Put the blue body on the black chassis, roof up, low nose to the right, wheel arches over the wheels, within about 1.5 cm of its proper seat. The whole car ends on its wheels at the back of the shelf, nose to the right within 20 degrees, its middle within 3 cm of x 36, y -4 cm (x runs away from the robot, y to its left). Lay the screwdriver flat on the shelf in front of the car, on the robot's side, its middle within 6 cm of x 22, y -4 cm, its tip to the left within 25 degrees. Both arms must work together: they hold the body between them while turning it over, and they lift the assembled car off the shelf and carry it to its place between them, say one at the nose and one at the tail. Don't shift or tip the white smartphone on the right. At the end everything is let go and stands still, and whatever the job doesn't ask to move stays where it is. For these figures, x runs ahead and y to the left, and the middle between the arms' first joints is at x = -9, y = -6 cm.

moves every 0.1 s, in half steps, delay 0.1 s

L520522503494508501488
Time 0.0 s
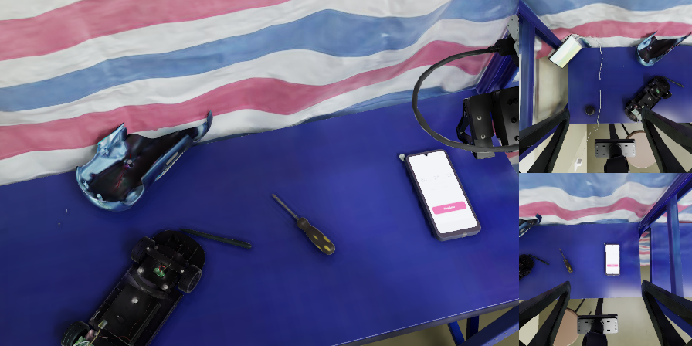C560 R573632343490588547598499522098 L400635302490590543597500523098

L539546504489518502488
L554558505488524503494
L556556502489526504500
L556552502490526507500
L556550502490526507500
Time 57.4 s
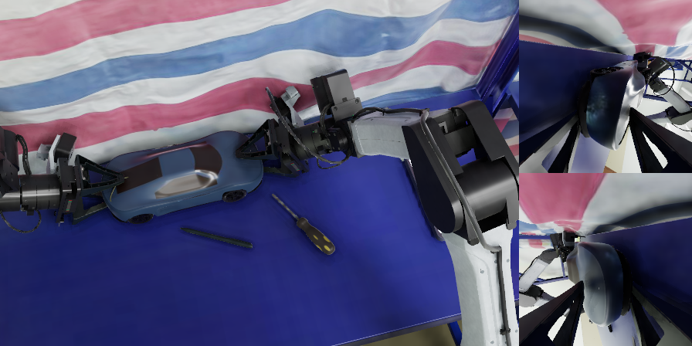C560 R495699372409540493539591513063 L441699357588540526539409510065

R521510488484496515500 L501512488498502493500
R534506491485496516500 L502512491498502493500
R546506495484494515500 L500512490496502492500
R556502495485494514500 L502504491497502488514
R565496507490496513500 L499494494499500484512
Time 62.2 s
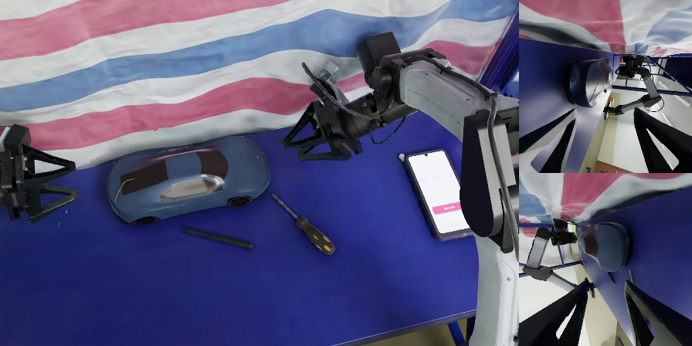C560 R514683366417554483552584515052 L429682352594524524523403507078

R512532464528476453500
R515534464526478452500
R517536460523478450500
R521540453519478449500
R523546452517480448500
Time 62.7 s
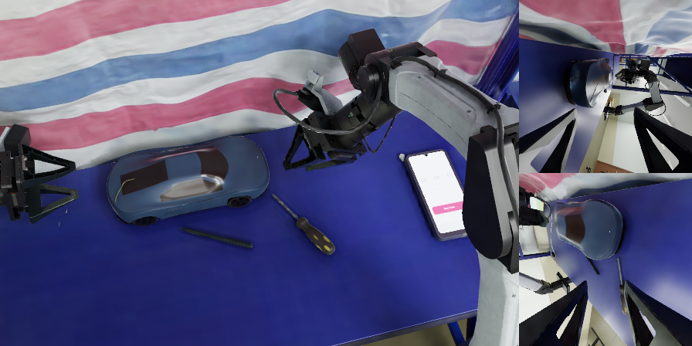C560 R516684359438577484568563537051 L429682352594524524523403507078

R526546452517480448500
R526544452517482448500
R528542453517482448500
R529540454517482448500
R530538457516484449500
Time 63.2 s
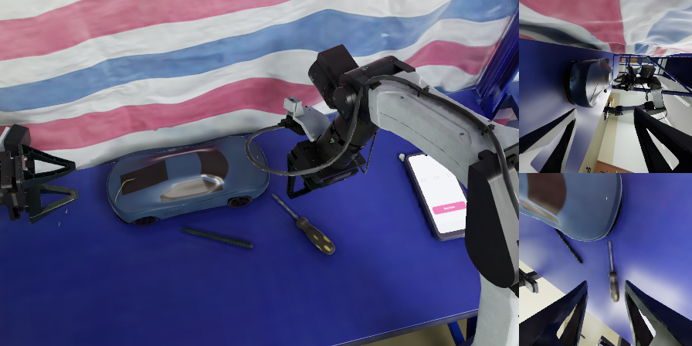C560 R518688350464593488577536553051 L429682352594524524523403507078

R529536464513486452500
R527532470511490458500
R524528481507494470500
R523526482505496474500
R522524481506496475500
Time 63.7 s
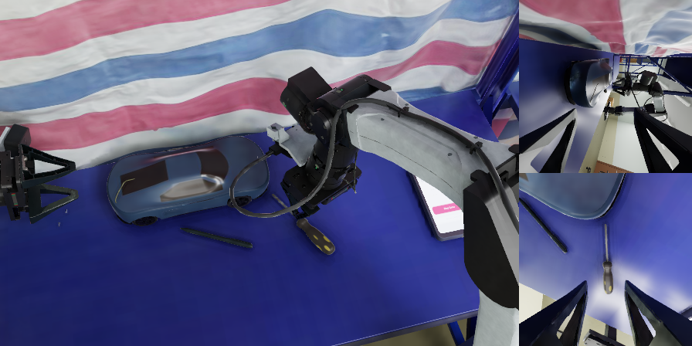C560 R520691345485599494577515562051 L429682352594524524523403507078

R518524476505494474500
R518522473505496474500
R518522476506496475500
R517520480504498478500
R515518486502500484500
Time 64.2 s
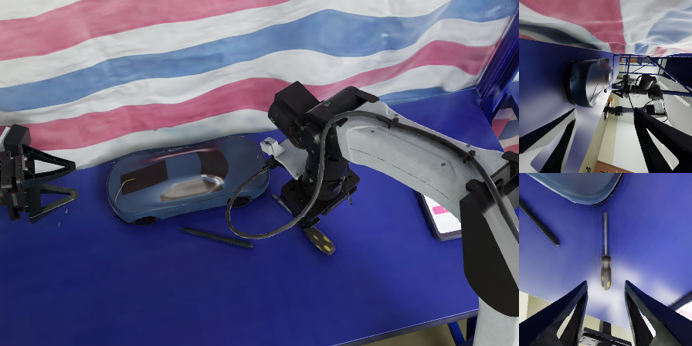C560 R521692341496600498575504567051 L429682352594524524523403507078

R513516490501502488500
R512516491500502490500
R510516490499502492500
R508516489499502492500
R506514492498502493500
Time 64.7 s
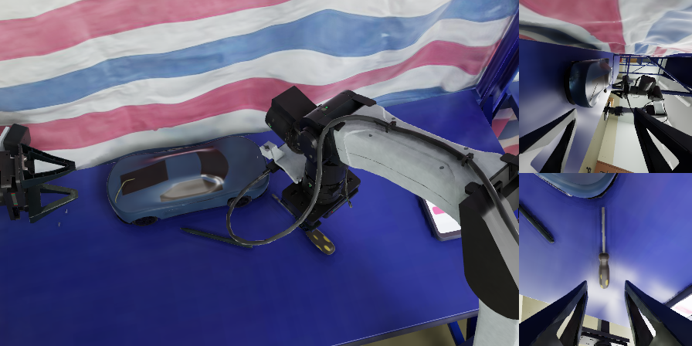C560 R522693341500600499575501567051 L429682352594524524523403507078

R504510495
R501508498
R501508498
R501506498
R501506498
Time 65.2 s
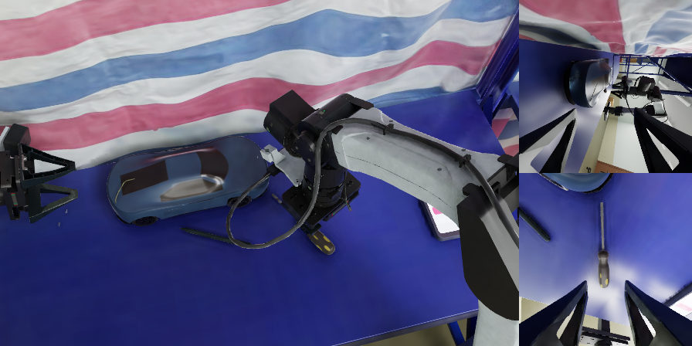C560 R523693340501600499575499566051 L429682352594524524523403507078

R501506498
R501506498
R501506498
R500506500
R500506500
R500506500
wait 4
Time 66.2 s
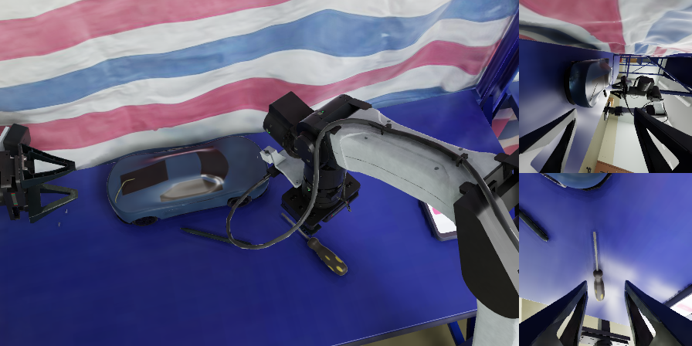C560 R523694340502600498575499566051 L429682352594524524523403507078

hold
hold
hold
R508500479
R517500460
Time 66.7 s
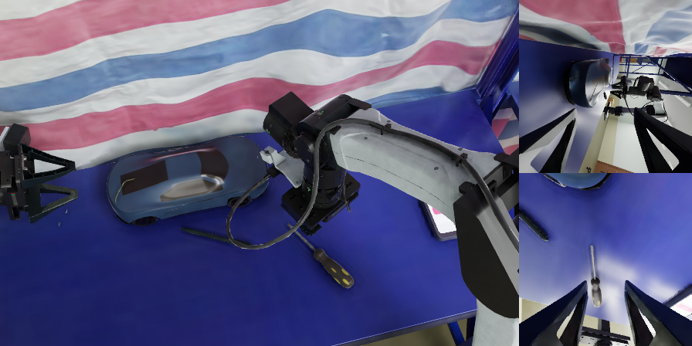C560 R523695340503600498575499566051 L429682352594524524523403507078

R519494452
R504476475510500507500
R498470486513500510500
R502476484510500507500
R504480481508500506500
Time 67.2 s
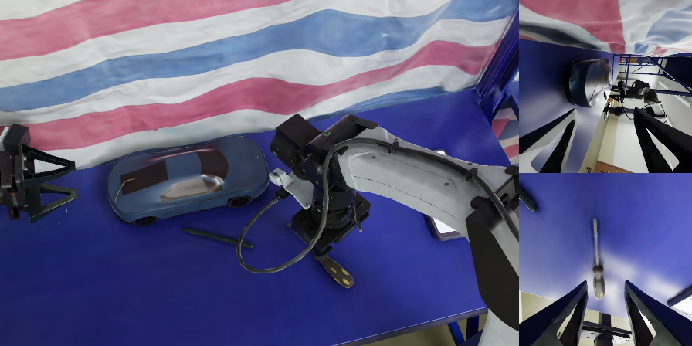C560 R527697332505600495574500567051 L429682352594524524523403507078

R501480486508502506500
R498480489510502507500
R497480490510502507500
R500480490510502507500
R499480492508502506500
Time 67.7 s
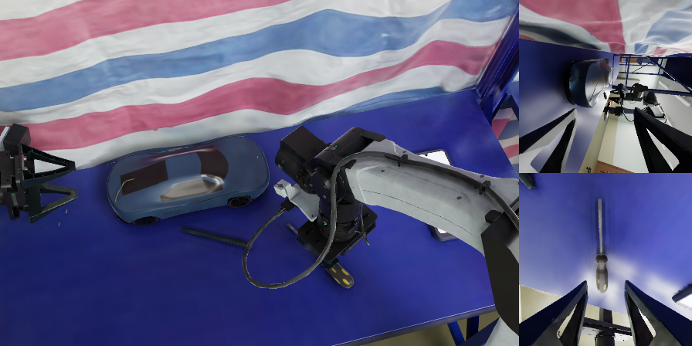C560 R529697327506600495574499567051 L429682352594524524523403507078

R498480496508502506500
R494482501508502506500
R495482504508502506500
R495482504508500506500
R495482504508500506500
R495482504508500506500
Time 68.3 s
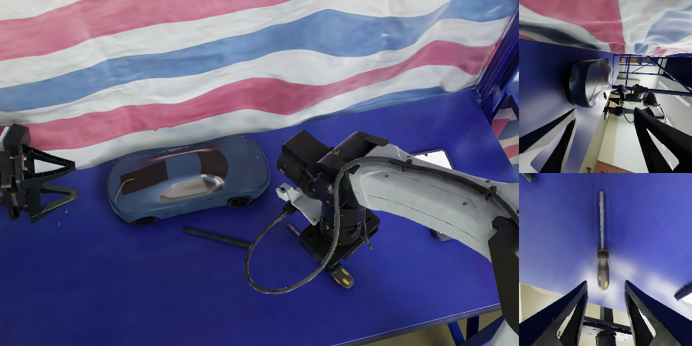C560 R530697326506600495574499567051 L429682352594524524523403507078

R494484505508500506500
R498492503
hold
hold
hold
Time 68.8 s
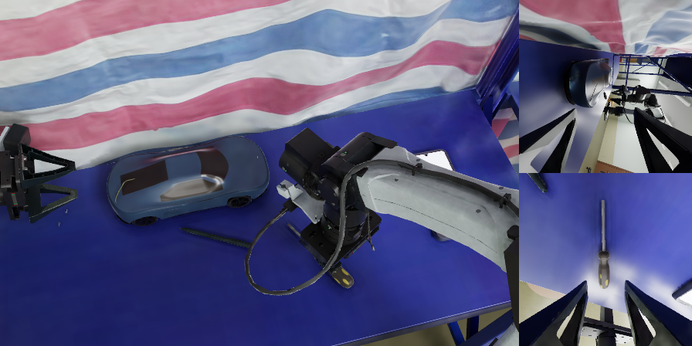C560 R529694326503600498574499567051 L429682352594524524523403507078

hold
R500518500
R501534498
R504542495
R505536494
R504534495495502496500
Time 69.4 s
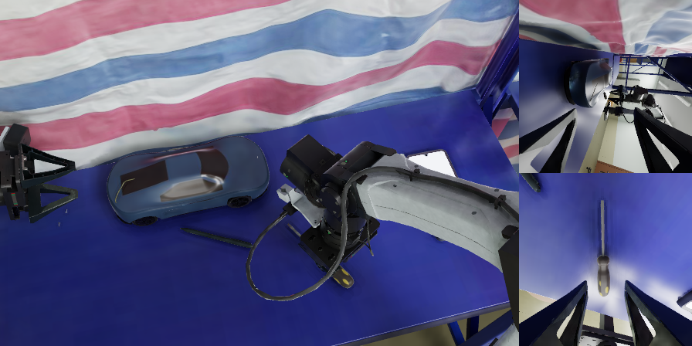C560 R529698326501600500574499567051 L429682352594524524523403507078

R504534495495502496500
R505536494494502495500
R506536492492500494500
R505536494494500495500
R504534495494500495500
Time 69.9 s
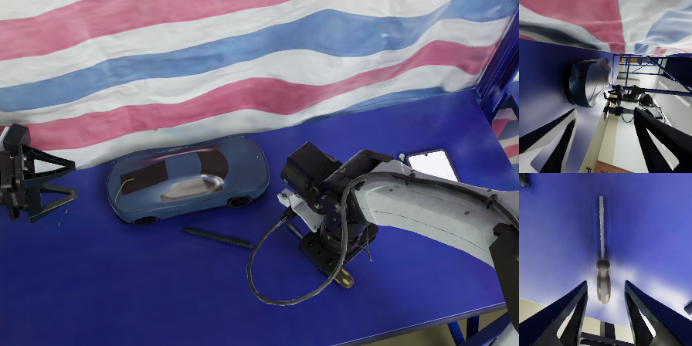C560 R529702326500600501575499567051 L429682352594524524523403507078

R505532494494500495500
R505528494494500495500
R505522494494500495500
R505518494494500495500
R504518495494500495500
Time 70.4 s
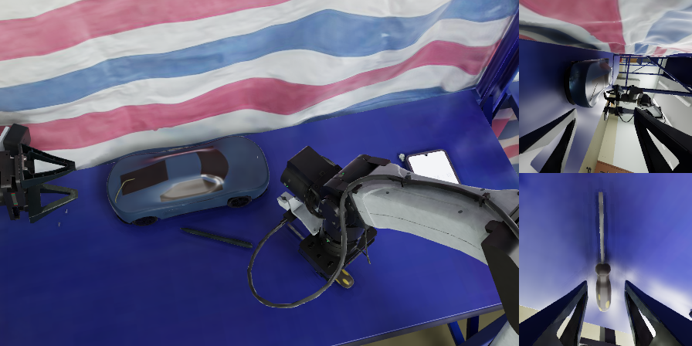C560 R529704326500600501575499567051 L429682352594524524523403507078

R504518495494500495500
R504518495494500495500
R504512495495500496500
R501506498
hold
hold
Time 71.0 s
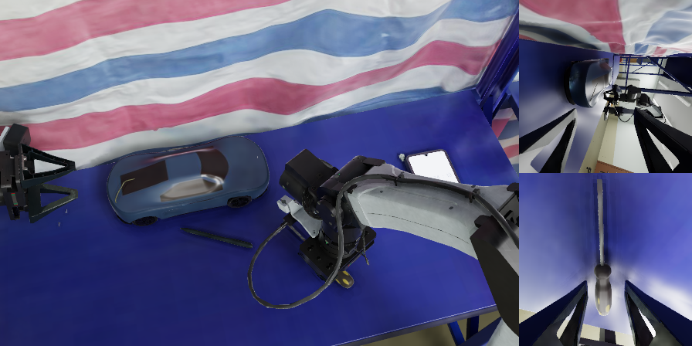C560 R529706326502600499575499567051 L429682352594524524523403507078

hold
hold
R500498500500500500460
R499498502500500500460
R500498500500500500470
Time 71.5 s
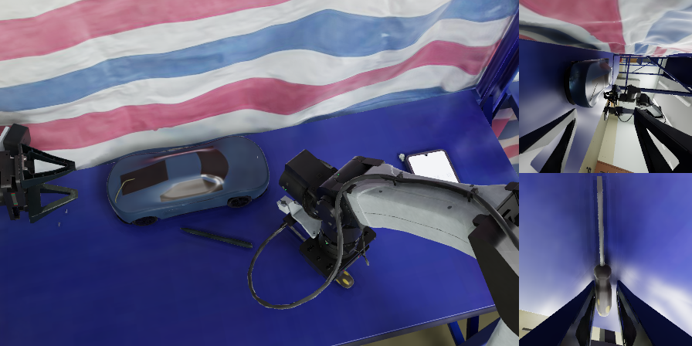C560 R529706326503600499575499567026 L429682352594524524523403507078

R499498502500500500477
R499498502500500500477
R499498502500500500477
R499478502
R499458502
R495442506
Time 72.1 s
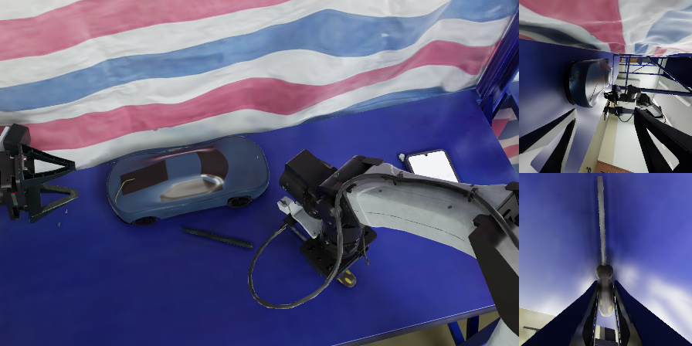C560 R530706325504600497574499567023 L429682352594524524523403507078

R492430511505500506490
R489442512508500509490
R488458513510500510490
R493472510508500506490
R494478508506500505490
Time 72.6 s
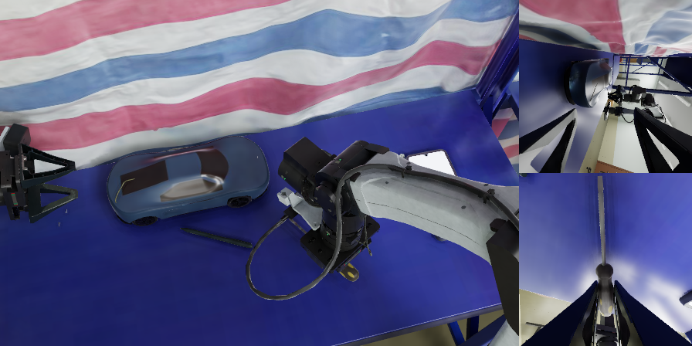C560 R530699325505600496574499567023 L429682352594524524523403507078

R494478508506500505490
R494478508507500508490
R495480506505500506490
R496486505
R498494503
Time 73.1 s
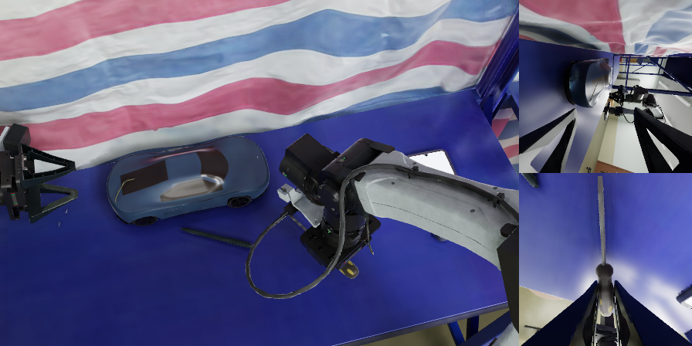C560 R529697326503600499575499567023 L429682352594524524523403507078

hold
hold
R502500501500452500490
R500500500500406500490
R470500500500402500490
R440500500500420500490
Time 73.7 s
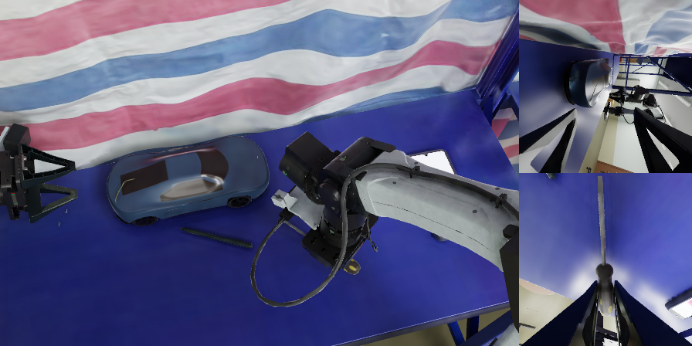C560 R529696326502600499558499581023 L429682352594524524523403507078

R418504499501440498490
R418518493496452495490
R420522493495458494490
R419520494495460494490
R418520493496462495490
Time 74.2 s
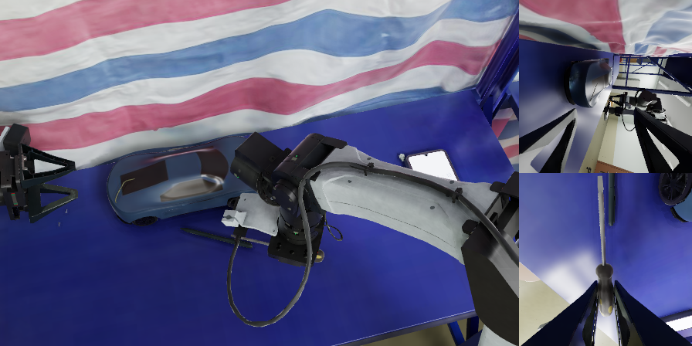C560 R512694327500600502524498597023 L429682352594524524523403507078

R416522495498462493490
R419522494498462493490
R448524496498474493490
R458536496498476493490
R462542497496476492490
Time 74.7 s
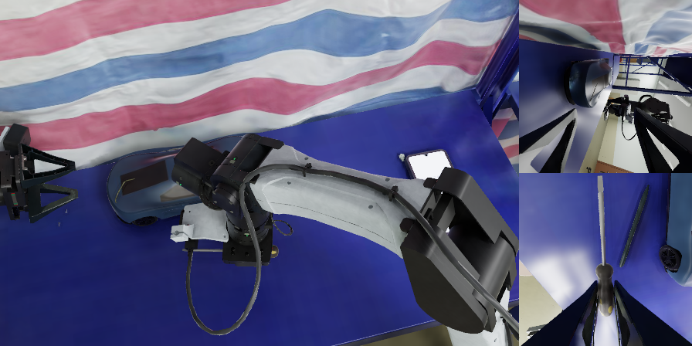C560 R495693326499600502503498600023 L429682352594524524523403507078

R458548496496474492490
R474544491496480492490
R489546492496486492490
R498548496496490495490
R501552496496492492490
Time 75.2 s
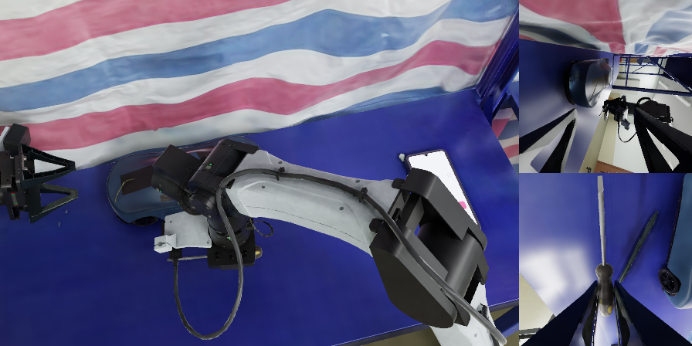C560 R490697326500600502493498600023 L429682352594524524523403507078

R502554494496494492490
R507558490494494491490
R507558490496494492490
R511556488494494491490
R512556487493496490490
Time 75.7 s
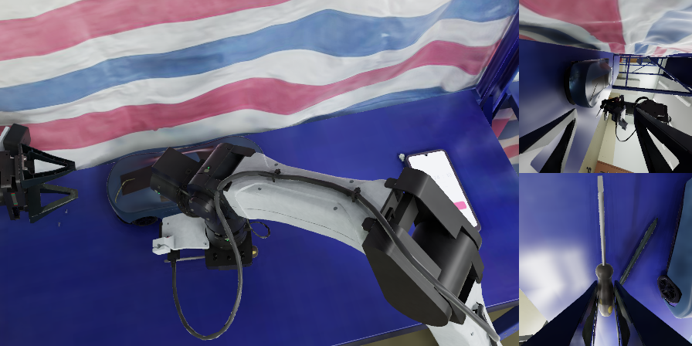C560 R488699327499600503490497600023 L429682352594524524523403507078

R512556487493496490490
R512554487494496491490
R512550487494496491490
R512546487494496491490
R511542488494496491490
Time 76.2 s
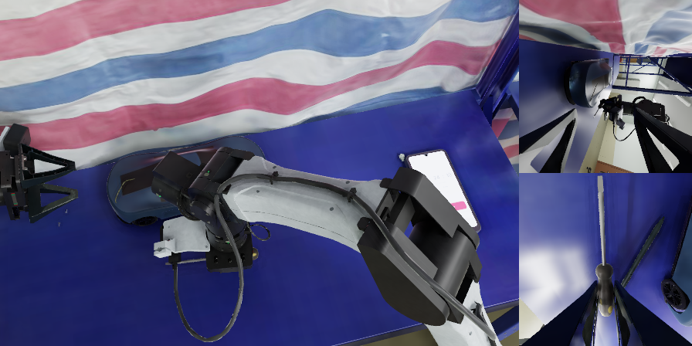C560 R488701327499600503490497599023 L429682352594524524523403507078

R512542487494496491490
R512542487494498491490
R511536488494498491490
R506522492496498495490
R501508498
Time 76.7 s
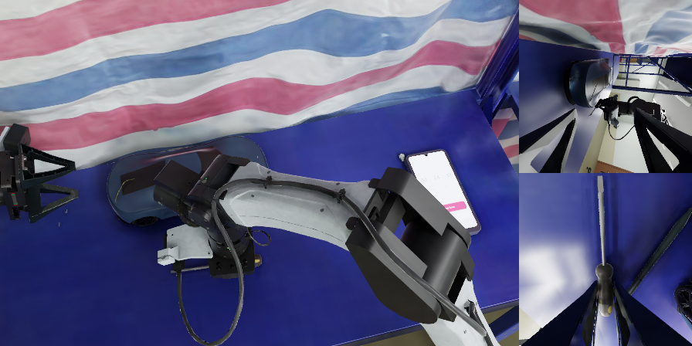C560 R490706326503600500489500599023 L429682352594524524523403507078

hold
hold
R500500500500500500521
R500500500500500500521
R500500500500500500517
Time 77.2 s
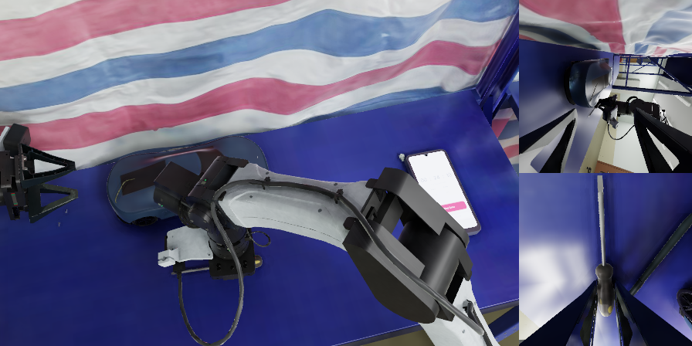C560 R490706325503600500488500599034 L429682352594524524523403507078

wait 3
R500480500
R501462498
R497434500
R488408506504500505500
R482380511506500509500
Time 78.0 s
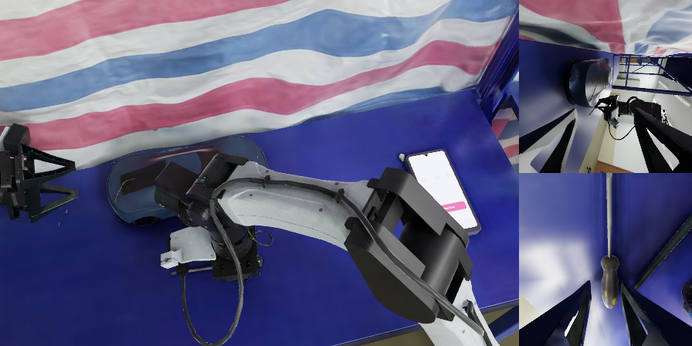C560 R492704324507600498488503599042 L429682352594524524523403507078

R483362510507500510500
R482390511508500513500
R482424511509500514500
R491452506507500510500
R496460505506502509500
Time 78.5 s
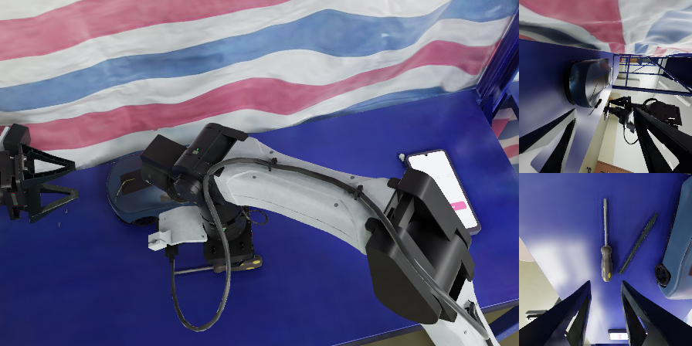C560 R490690325506600498488503599042 L429682352594524524523403507078

R495460504506500509500
R496460505506500509500
R495462504504500508500
R495472504505500506500
R498486503
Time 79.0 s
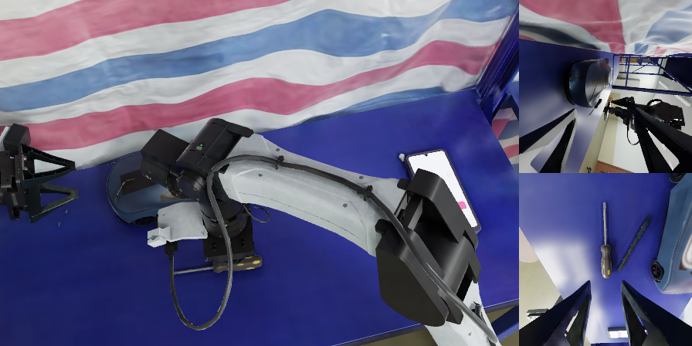C560 R490686325504600500488501599042 L429682352594524524523403507078

hold
R503504500
R503506500
R503504500
R503504500
R501504498
R501504498
R501504498
R501504498
R501504498
R501504498
R501504498
R501504498
R501504498
R503504500
R503504500
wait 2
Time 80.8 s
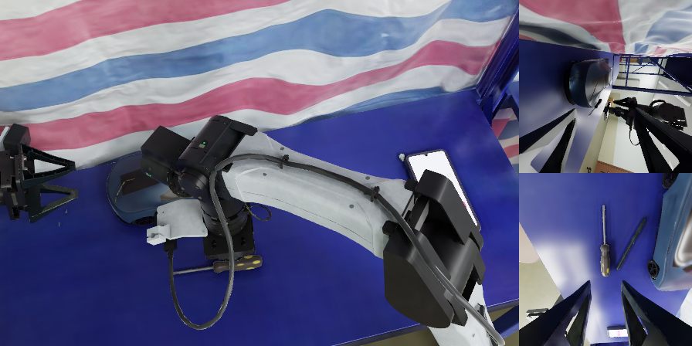C560 R490685325503600501488500599042 L429682352594524524523403507078

hold
hold
hold
hold
hold
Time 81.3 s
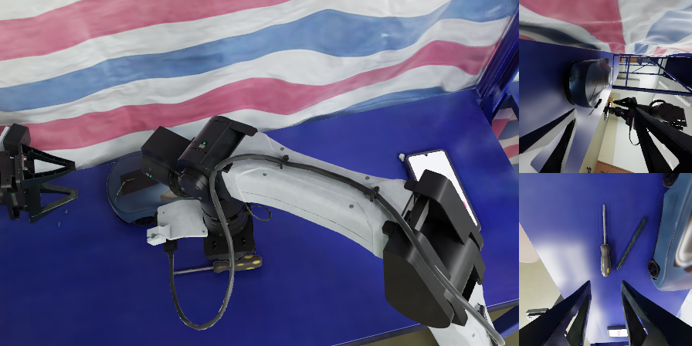C560 R490685325503600501488500599042 L429682352594524524523403507078

hold
hold
hold
hold
hold
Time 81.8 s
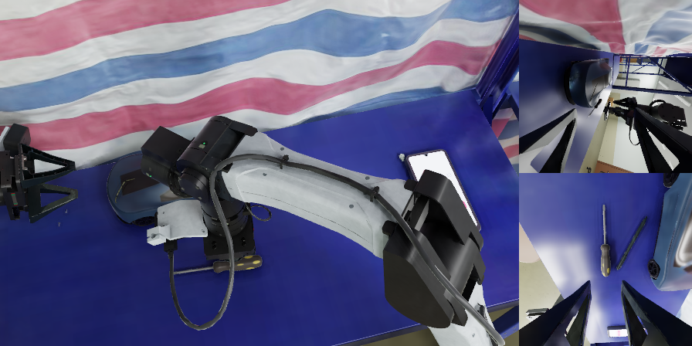C560 R490685325503600501488500599042 L429682352594524524523403507078

hold
hold
